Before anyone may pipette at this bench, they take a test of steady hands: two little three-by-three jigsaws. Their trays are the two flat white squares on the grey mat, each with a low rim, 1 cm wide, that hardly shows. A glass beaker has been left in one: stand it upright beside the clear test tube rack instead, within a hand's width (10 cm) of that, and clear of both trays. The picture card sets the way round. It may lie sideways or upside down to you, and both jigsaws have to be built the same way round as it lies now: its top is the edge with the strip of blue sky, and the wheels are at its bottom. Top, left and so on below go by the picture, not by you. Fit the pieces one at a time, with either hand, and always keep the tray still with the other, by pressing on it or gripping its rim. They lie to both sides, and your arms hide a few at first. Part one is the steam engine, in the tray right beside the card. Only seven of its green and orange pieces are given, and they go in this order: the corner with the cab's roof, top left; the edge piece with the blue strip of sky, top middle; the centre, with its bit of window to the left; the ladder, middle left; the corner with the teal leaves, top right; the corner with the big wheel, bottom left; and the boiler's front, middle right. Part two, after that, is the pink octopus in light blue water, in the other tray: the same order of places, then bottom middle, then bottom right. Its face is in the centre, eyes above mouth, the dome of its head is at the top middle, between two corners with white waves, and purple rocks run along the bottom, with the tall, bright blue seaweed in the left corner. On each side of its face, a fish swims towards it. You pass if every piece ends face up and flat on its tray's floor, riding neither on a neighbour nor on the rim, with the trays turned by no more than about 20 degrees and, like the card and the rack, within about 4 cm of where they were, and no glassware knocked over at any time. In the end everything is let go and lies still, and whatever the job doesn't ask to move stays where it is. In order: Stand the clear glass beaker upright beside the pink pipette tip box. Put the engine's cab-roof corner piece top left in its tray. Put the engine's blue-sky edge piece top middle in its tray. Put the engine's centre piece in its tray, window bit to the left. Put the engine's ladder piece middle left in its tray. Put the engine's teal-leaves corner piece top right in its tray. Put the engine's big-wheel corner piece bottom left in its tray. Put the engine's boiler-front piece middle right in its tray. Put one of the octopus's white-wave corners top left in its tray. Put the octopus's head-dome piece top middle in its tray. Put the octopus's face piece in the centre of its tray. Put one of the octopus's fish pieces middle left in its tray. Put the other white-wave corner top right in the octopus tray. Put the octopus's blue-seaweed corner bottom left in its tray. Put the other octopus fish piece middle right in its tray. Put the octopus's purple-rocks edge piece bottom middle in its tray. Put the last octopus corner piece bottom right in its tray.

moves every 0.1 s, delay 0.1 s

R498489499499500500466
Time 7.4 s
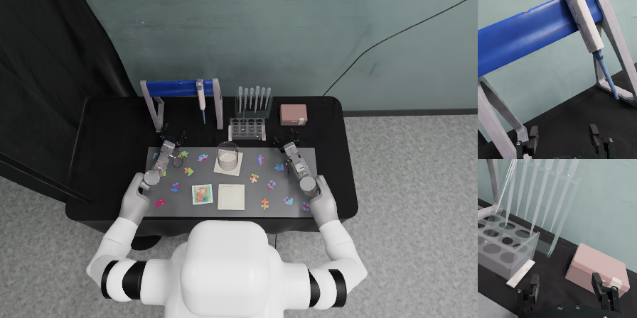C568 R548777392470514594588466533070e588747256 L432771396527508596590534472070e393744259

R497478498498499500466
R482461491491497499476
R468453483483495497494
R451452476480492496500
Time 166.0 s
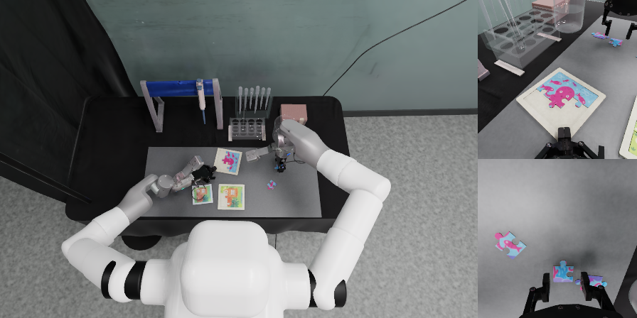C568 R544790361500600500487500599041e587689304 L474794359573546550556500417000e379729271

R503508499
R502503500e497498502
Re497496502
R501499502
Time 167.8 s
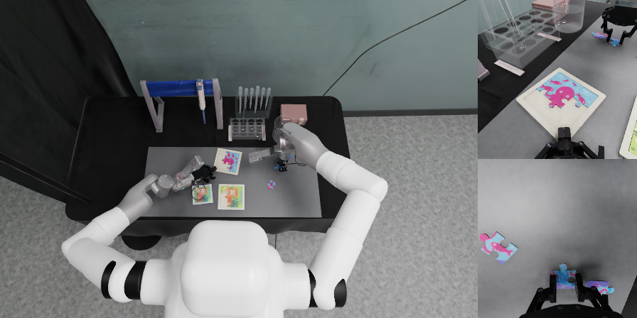C568 R545796361500600501488499599024e586692305 L474794359573546550556500417000e379729271

R501501498
R501501499
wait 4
R501500499499500500518
R501500499499500500518
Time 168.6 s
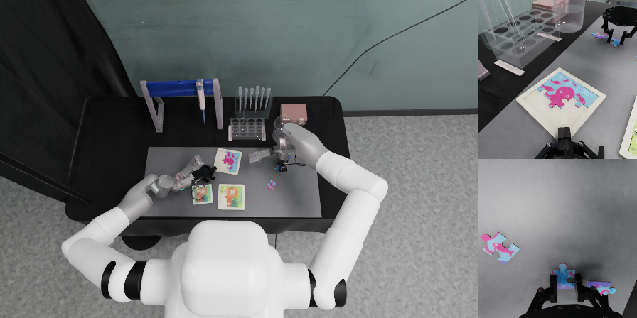C568 R545796361500600500488500599025e586692305 L474794359573546550556500417000e379729271

R500500500500500500513
hold
R500493499
R500485498
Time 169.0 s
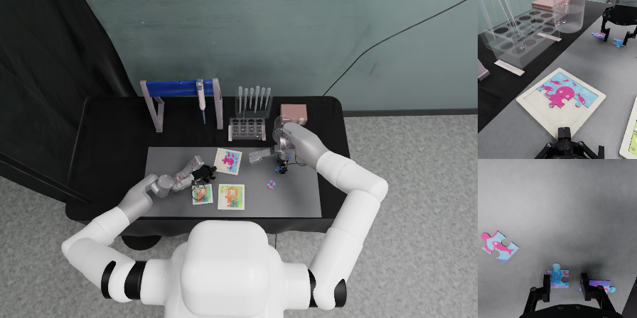C568 R546796361500600500489500599040e586692305 L474794359573546550556500417000e379729271

R500487501
R499493504
R498497502
R498497502
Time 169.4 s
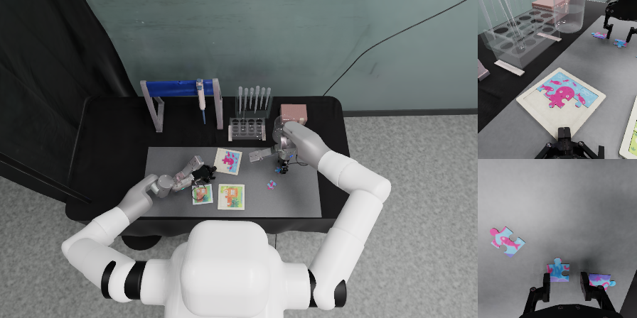C568 R546793360500600499489501599040e587690304 L474794359573546550556500417000e379729271

R499497502
R499497502
R499498502
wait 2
R500497496
R501494491
R501499492
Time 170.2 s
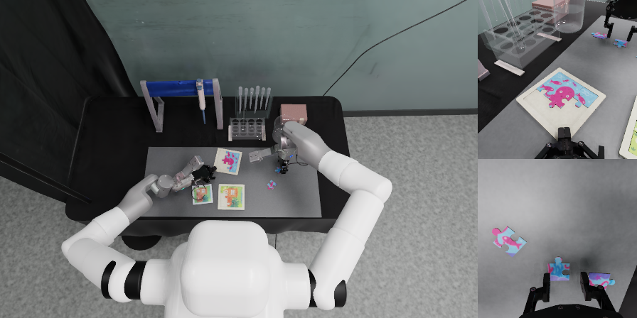C568 R546792359500600499489501599040e588689304 L474794359573546550556500417000e379729271

R501505495
R501505497
R501504497
R502502499
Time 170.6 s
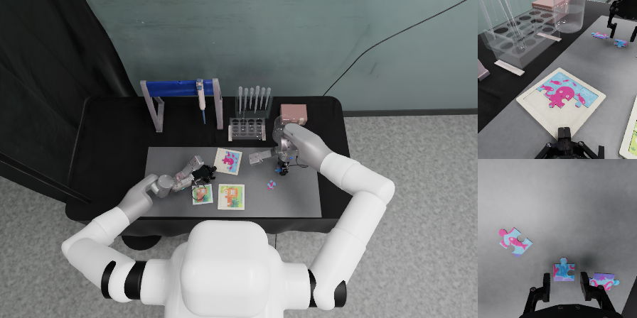C568 R545792358500600500488500599040e589689303 L474794359573546550556500417000e379729271

R502502499
R501502498
R501502498
R501502499
R501502500
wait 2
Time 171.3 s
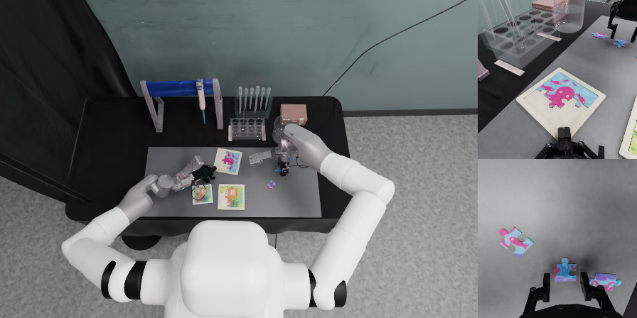C568 R546792357500600500489500599040e589689303 L474794359573546550556500417000e379729271

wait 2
R500505500
R500511500
R500511499
R499508499
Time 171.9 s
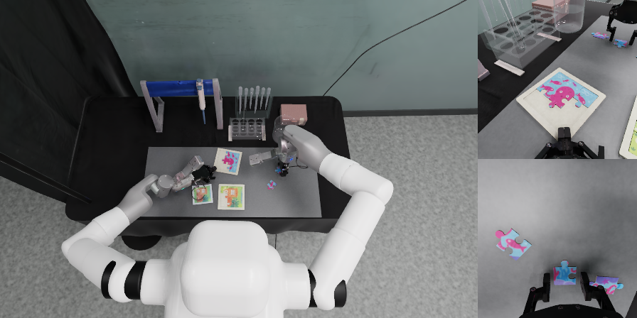C568 R546795358500600500489500599040e589690303 L474794359573546550556500417000e379729271

R499504500
R499502500
R499502499
R500502499
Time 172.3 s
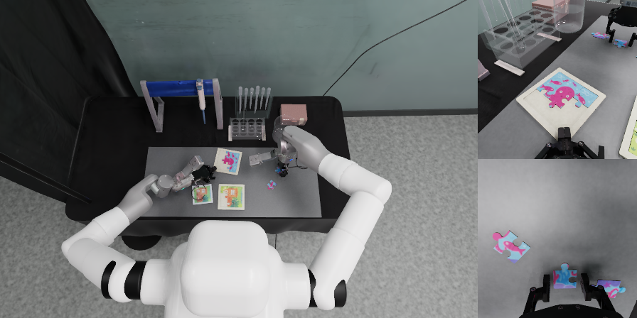C568 R546796358500600500489500599040e588691303 L474794359573546550556500417000e379729271

R500502499
R500502499
R500502499
R500502499
R500502499
R500502499
R500502499
R500502498
R500502498
R500502499
R500502499
R500502498
R500502498
R500502498
R500502499
R500502499500501500482
R500502498500501500481
R500501497499500500487
R499500498499500500494
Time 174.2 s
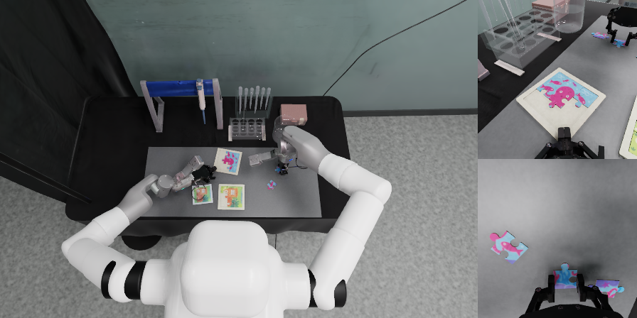C568 R546796358500600501489499599028e588691303 L474794359573546550556500417000e379729271

R500500498499500500494
R500500499500500500494
R500500499500500500504
hold
R495492499500498500500
R491483497500495501500
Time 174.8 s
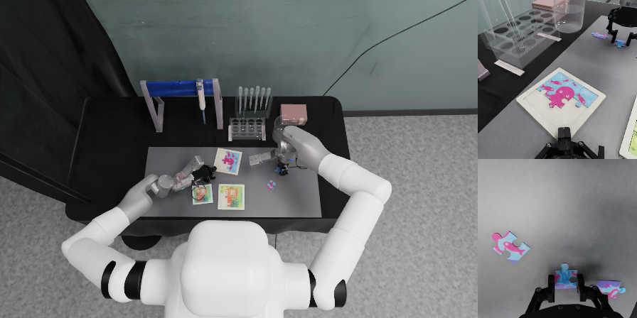C568 R546796357500600499488501599028e588691304 L474794359573546550556500417000e379729271

R479482499501477502500
R471486500503460503500
R466492499503454503500
R466495500503454503500
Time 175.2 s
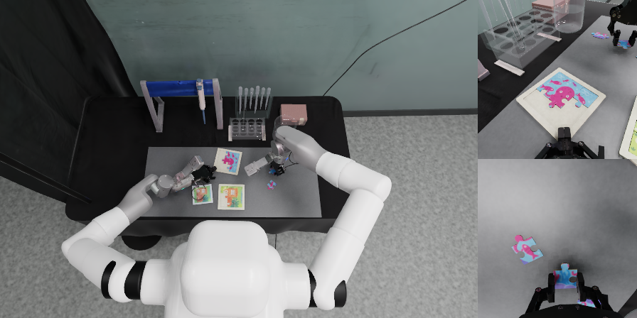C568 R537792355497600500450499587028e586688305 L474794359573546550556500417000e379729271

R466497503504454503500
R467497505504454503500
R467496507505454502500
R466496509506455503500
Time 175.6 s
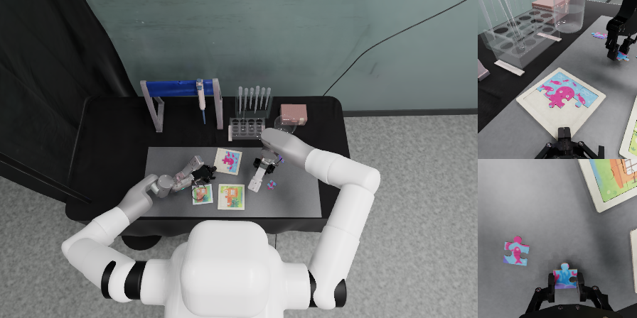C568 R524792355493600500407493535028e578686309 L474794359573546550556500417000e379729271

R465496511506455503500
R466497512506455502500
R465498513506455502500
R464498514507456503500
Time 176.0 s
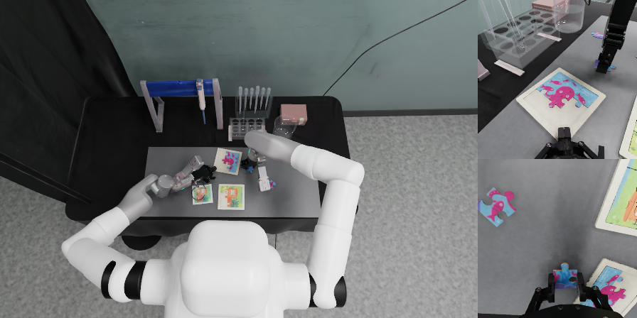C568 R511791360489599502406490467028e568686313 L474794359573546550556500417000e379729271

R464497516507456503500
R463497517507454503500e459494505
R461497520509450502500e453493504
R463496524511446500500e451497501
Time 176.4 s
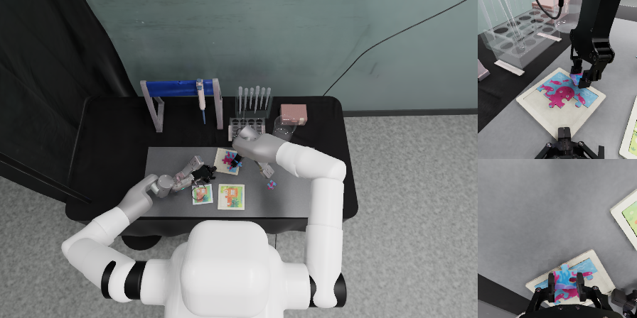C568 R497792366482598503441492419028e556688315 L474794359573546550556500417000e379729271

R463496526508464499500e449511498
R464498527503485499500
R474504519501497501500
R486508512
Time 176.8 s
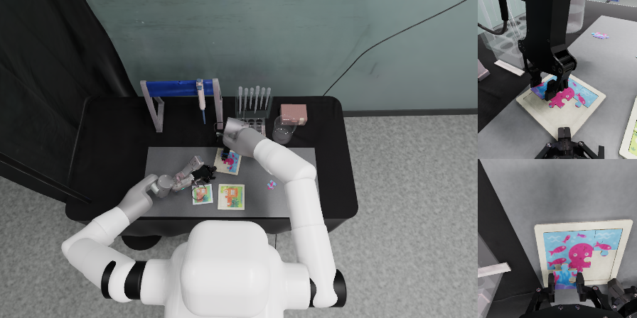C568 R483791376481598503479499402028e538692315 L474794359573546550556500417000e379729271

R496506506
R496501502
R497497501
R498497501
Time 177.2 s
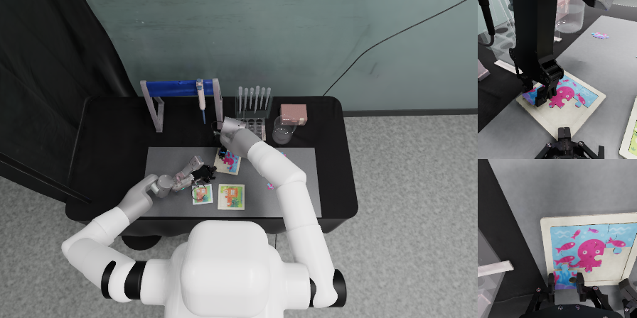C568 R482794378481598504478500402028e533697314 L474794359573546550556500417000e379729271

R498497501
R498497501
R499498501
R500498501
hold
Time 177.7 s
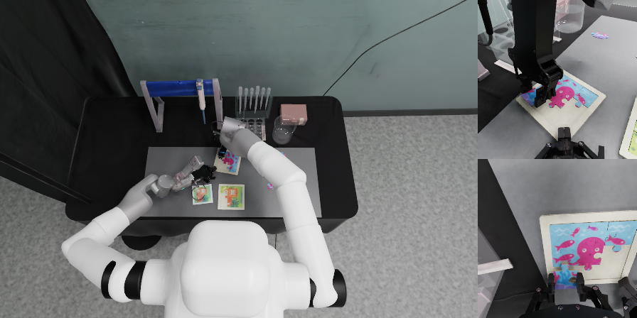C568 R481793378480598504478500402028e533697314 L474794359573546550556500417000e379729271

hold
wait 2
R502501499500499500500
R503503498500497500500
R502503499
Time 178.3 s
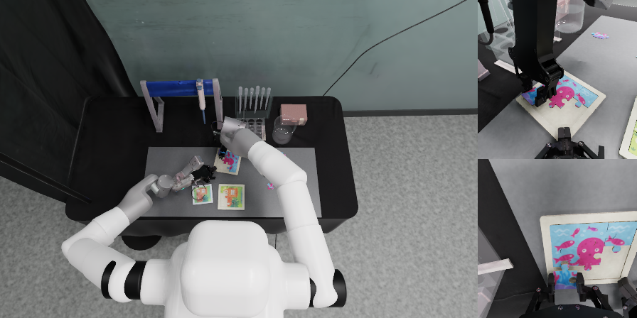C568 R482793377480598504479500402028e534697314 L474794359573546550556500417000e379729271

R501502499
hold
hold
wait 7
R500500500500500500514
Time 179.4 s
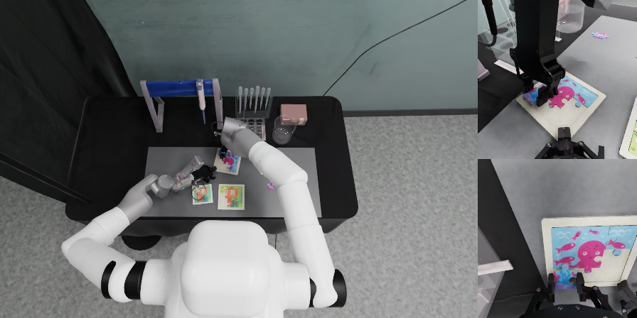C568 R482794377480598504481500402028e534697314 L474794359573546550556500417000e379729271

R500500500500500500508
R500500500500500500505
hold
hold
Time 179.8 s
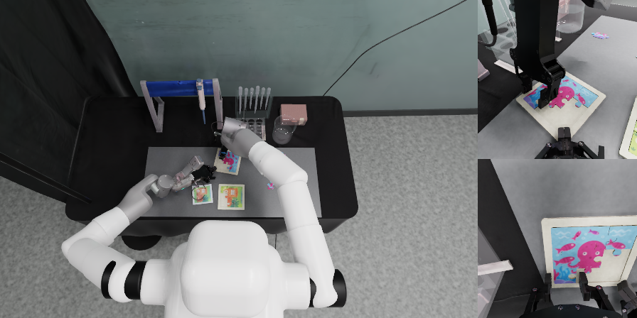C568 R482794377480598504481500402037e534697314 L474794359573546550556500417000e379729271

hold
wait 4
R505491497500502499515
R509483494500503499515
R528480484498508497511
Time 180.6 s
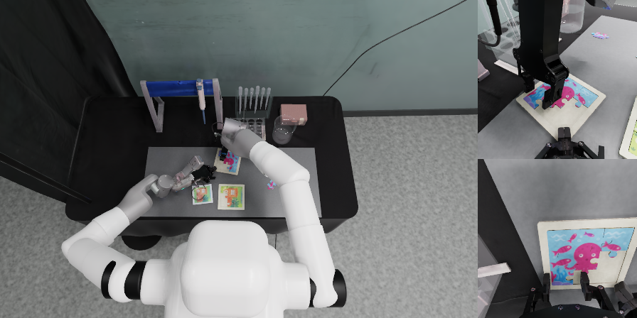C568 R483793376481598504479500402045e538695314 L474794359573546550556500417000e379729271

R545484473497512495500
R553490466497514495500e566484500
R551494465497514496500e563493495
R549497463496514496500
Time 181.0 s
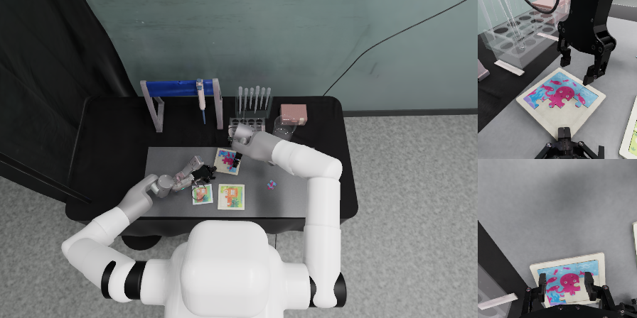C568 R502789365489599503462499408051e558686315 L474794359573546550556500417000e379729271

R551497464497514495500
R551497465498514495500
R552498464498514495500e543487482
R544503468498510497500e531481484
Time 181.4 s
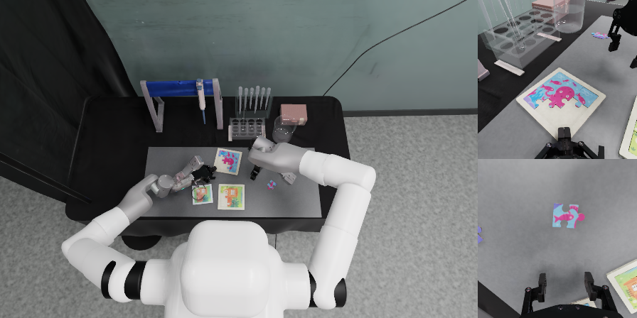C568 R522788350497600501443499418051e579686309 L474794359573546550556500417000e379729271

R541506477500505497500
R525510486
R511511492e501494499
R503507497e495493502
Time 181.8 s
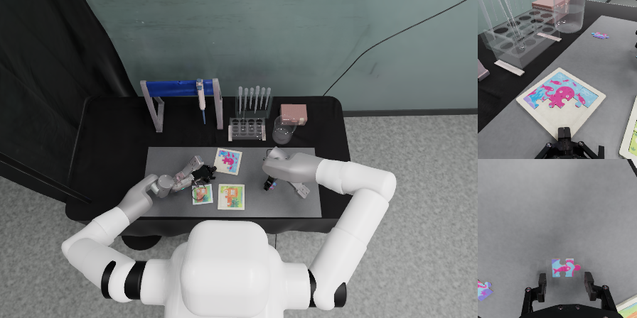C568 R535792341500600500437500423051e588682304 L474794359573546550556500417000e379729271

R503501500
R499498501
R499498501
R499498501
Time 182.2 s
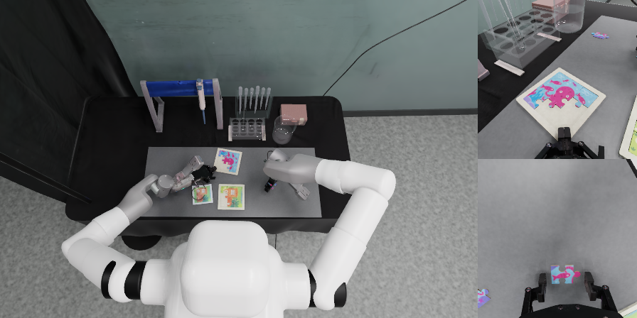C568 R536793340500600500437500423051e587681304 L474794359573546550556500417000e379729271

hold
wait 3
R500505499500501500495
R499511499500501500495
R500512498
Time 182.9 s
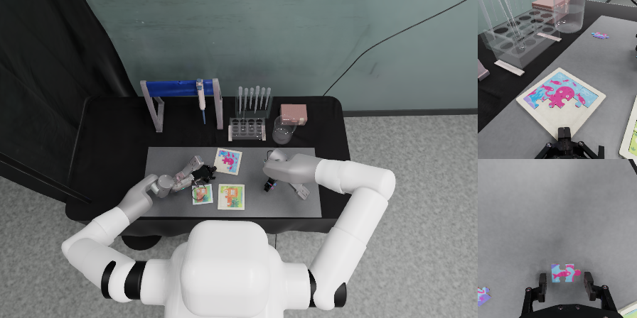C568 R535793341500600500436500423049e587681304 L474794359573546550556500417000e379729271

R501509499
R501505500
R501504500
R501503500500500500486
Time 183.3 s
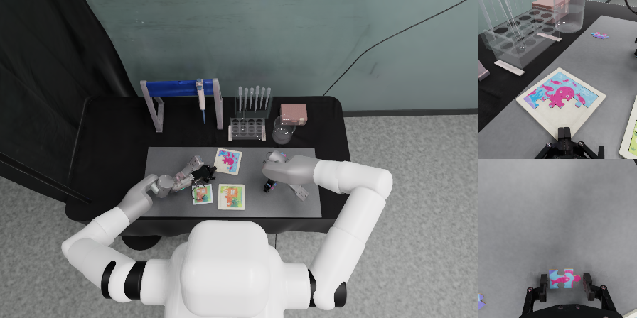C568 R535796340500600500436500423047e586682305 L474794359573546550556500417000e379729271

R501503500500500500486
R502502500500500499490
R502501500500500499494
R502501500500500500494
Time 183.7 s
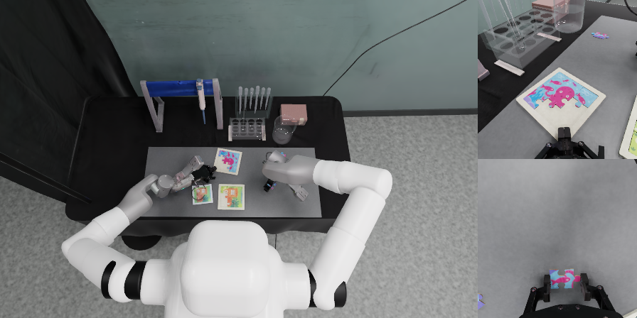C568 R535796340500600500436500423039e586682305 L474794359573546550556500417000e379729271

R502501500500501500495
R502501500500501500504e498497501
R502501500e498497501
R502501500
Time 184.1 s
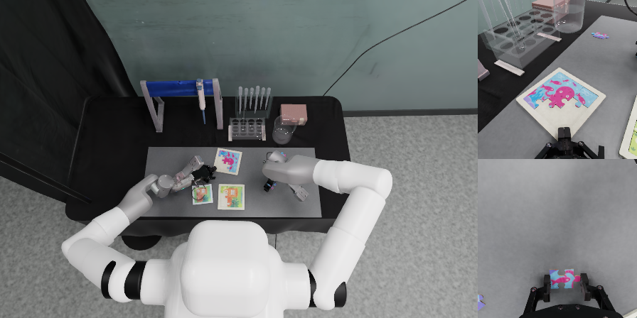C568 R535796340500600500436500423039e586682305 L474794359573546550556500417000e379729271

R502501499
R501501500
R501493505500503499500
R501486511500507500500
R496486526501526500500
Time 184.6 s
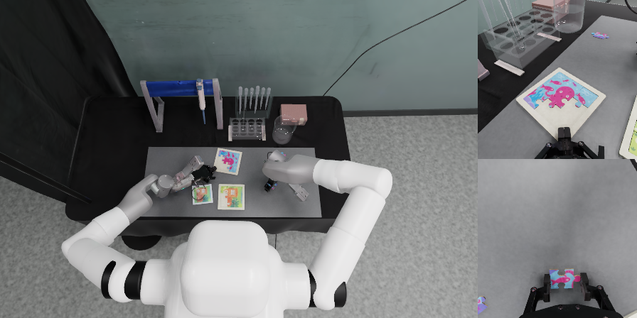C568 R536795341501600499434500425039e585682305 L474794359573546550556500417000e379729271

R493490536501544500500
R488496537501551500500
R487498535501553500500
R484499531501553500500
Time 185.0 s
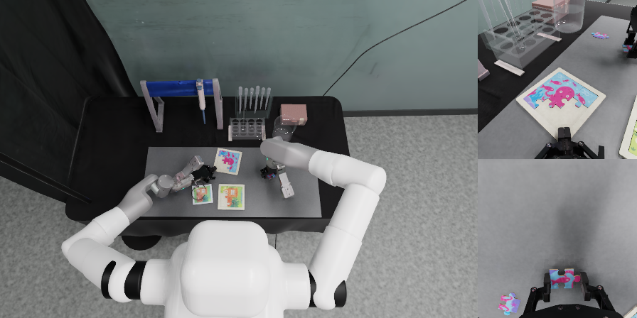C568 R533792352500600499403500474039e580682308 L474794359573546550556500417000e379729271

R482500527500551499500
R476500520500549500500
R472500517501548500500
R468500511500548501500
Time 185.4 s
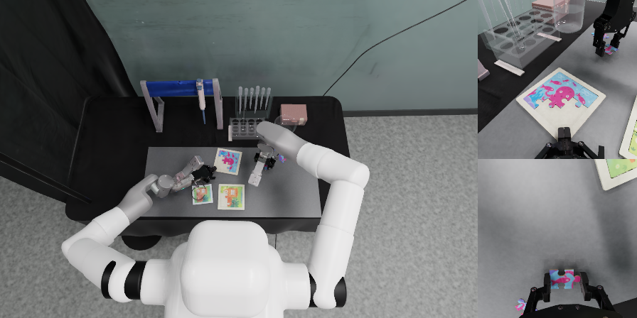C568 R526792362501600500412501548039e571686312 L474794359573546550556500417000e379729271

R464500508500549501500
R460499504500549501500
R456499501500548501500
R452499497500548501500
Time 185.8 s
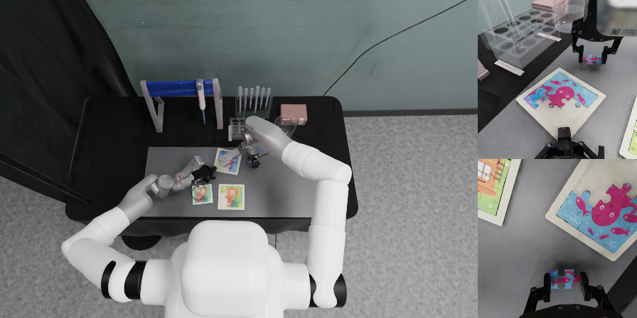C568 R513792365501600500466501594039e562692314 L474794359573546550556500417000e379729271

R450500493500549501500
R449501489500528501500
R449502486499508501500
R464504490
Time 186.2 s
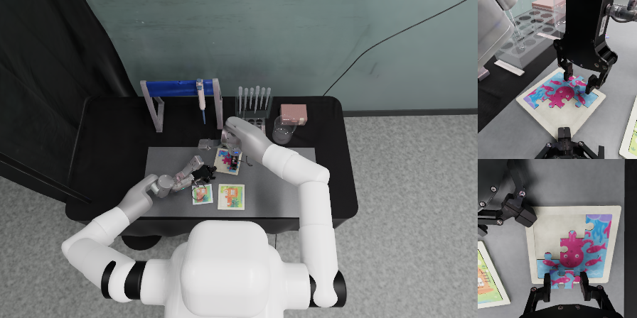C568 R494792363501600500518500598039e550700315 L474794359573546550556500417000e379729271

R480507495
R494506499
R496502499
R498499501
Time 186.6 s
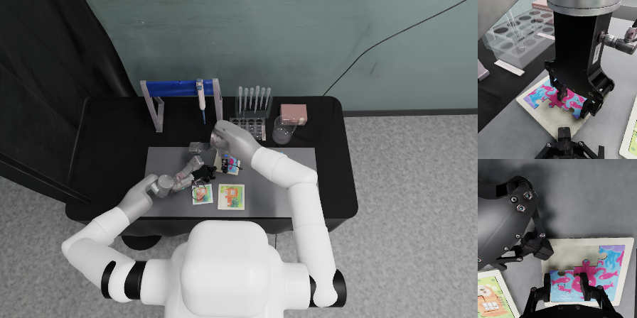C568 R487795362501600499518501598039e543702314 L474794359573546550556500417000e379729271

R498498501
R498498500
R498499500
hold
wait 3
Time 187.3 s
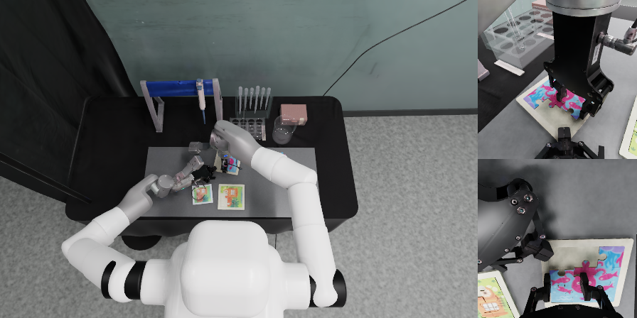C568 R486795362500600499518501598039e543702314 L474794359573546550556500417000e379729271

R501501500
R501502500
R501502500
R501502500
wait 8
R501500500500499500514
R501500500500499500508
R501500500501500500505
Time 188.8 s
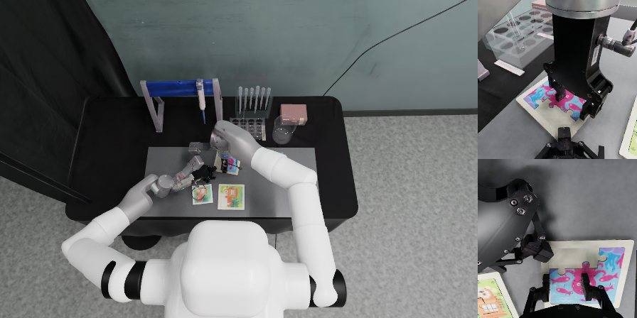C568 R486795362500600499518501598044e543703314 L474794359573546550556500417000e379729271

hold
hold
hold
hold
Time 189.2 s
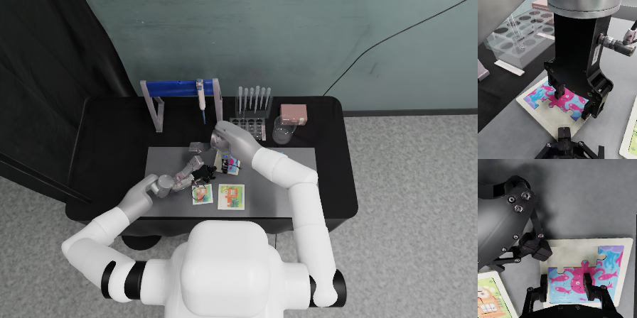C568 R487795362500600500518500598047e544702314 L474794359573546550556500417000e379729271

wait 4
R505491501500500500515
R509483502500499500515
R531479509500497500511
R551482513500495500500
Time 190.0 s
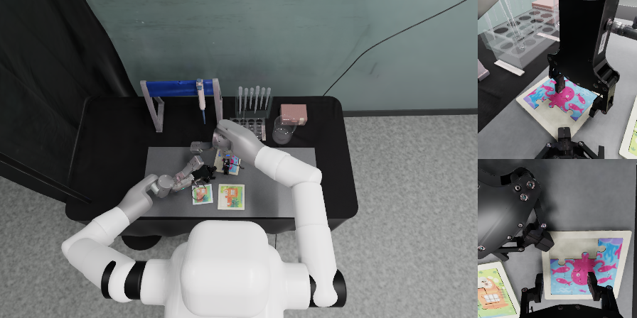C568 R490791361500600499516501599060e548700315 L474794359573546550556500417000e379729271

R565490517501495499500
R564496515501495500500
R563498513500495500500
R565498513500495499500
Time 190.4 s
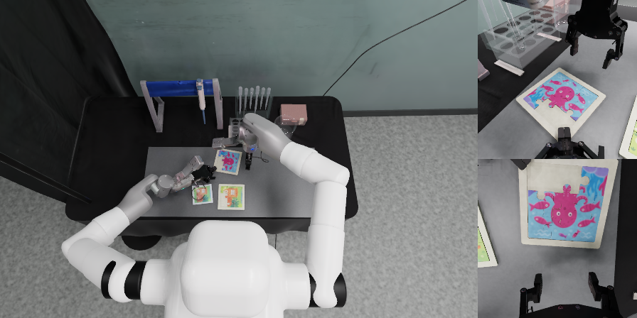C568 R513788366499600499508501600062e565695313 L474794359573546550556500417000e379729271

R564498514501495499500
R564499513501495499500
R556503511500497500500
R548507510500499500500
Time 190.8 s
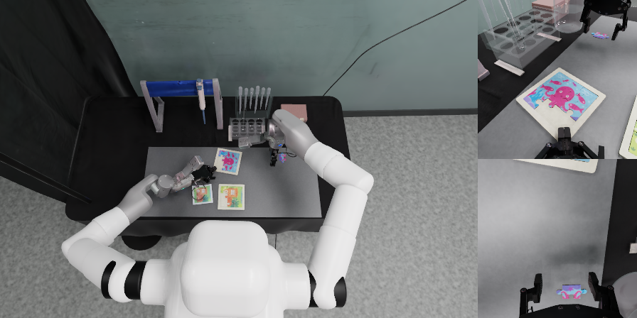C568 R538788370499600500500500600062e578692309 L474794359573546550556500417000e379729271

R529510507
R515513502e498501501
R504509500e496499502
R503502501
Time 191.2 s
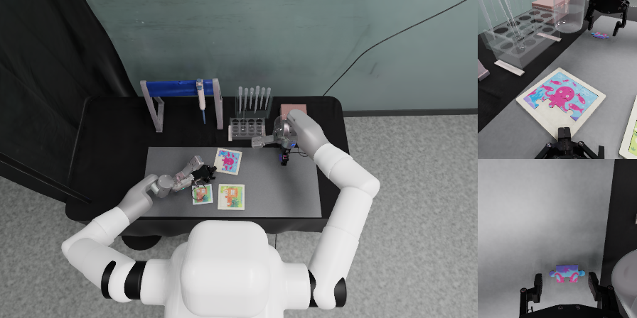C568 R548793371499600499500501600062e581693308 L474794359573546550556500417000e379729271

R500498503
R500498502
R500498502
R500498502
hold
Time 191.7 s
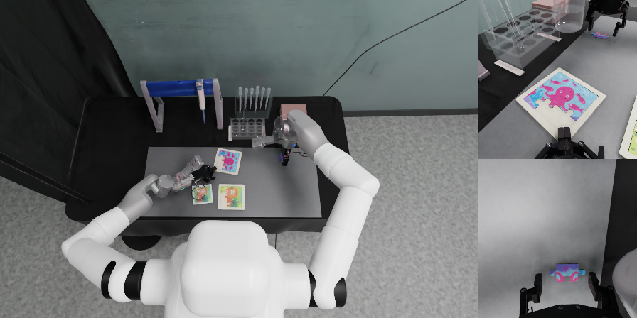C568 R549793372499600500500500600062e581692308 L474794359573546550556500417000e379729271

hold
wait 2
R499506500500500500495
R499511501500500500495
R499512499
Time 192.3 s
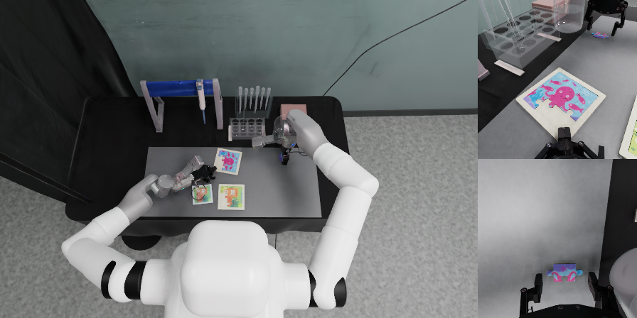C568 R549793373500600500500500600059e580693308 L474794359573546550556500417000e379729271

R500509498
R500506499
R500504499
R500503499500500500486
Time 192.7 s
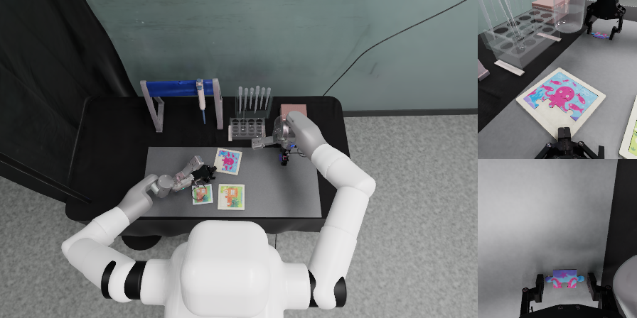C568 R549796373500600500500500600057e579694309 L474794359573546550556500417000e379729271

R500503499500500500486
R500502498499500500490
R500501498499500500494
R500501498500500500494
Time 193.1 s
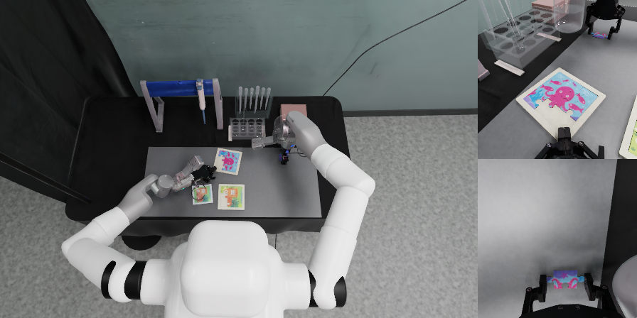C568 R549796373500600500500500600049e579694309 L474794359573546550556500417000e379729271

R500501498500500500494
R500501498499500500504
hold
hold
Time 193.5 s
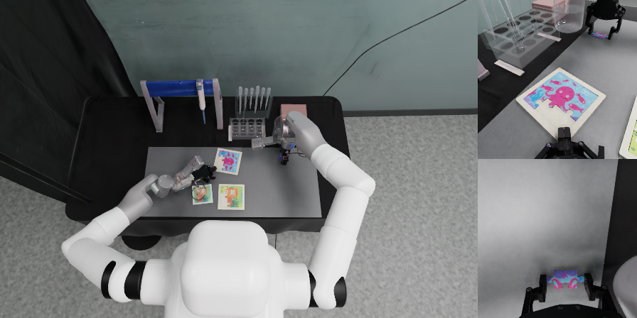C568 R549796373500600500500500600049e579694309 L474794359573546550556500417000e379729271

hold
hold
R493493499
R487485498500501500500
R461485498501503501500
